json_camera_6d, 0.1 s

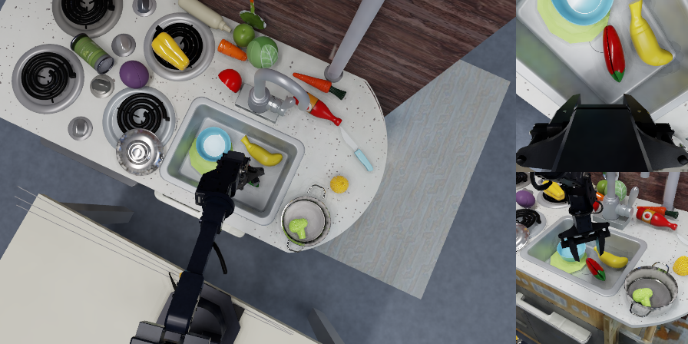R -33 25 797, 6 16 99, 91 -40 1, 44. Camera 905, 0 -10 -99
{"arm": {"position": [-0.033, 0.025, 0.797], "rotation": [-0.401, -0.900, 0.171, 0.914, -0.405, 0.012], "gripper": 0.044}}

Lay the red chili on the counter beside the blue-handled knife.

{"arm": {"position": [-0.029, 0.001, 0.836], "rotation": [-0.596, -0.782, 0.181, 0.794, -0.607, -0.005], "gripper": 0.043}}
